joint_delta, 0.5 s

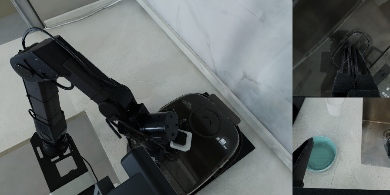R joints 1 0 -1 5 1 -1, 133 -326 188, 91 3 -41, 4 -100 2, 101. L joints -57 90 -67 21 19 2, 269 53 218, 39 -42 -82, -74 -67 -1, 0. Camera 147 -5 768, 26 38 -89, 82 -57 0

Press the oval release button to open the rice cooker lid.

L467459525510524476500
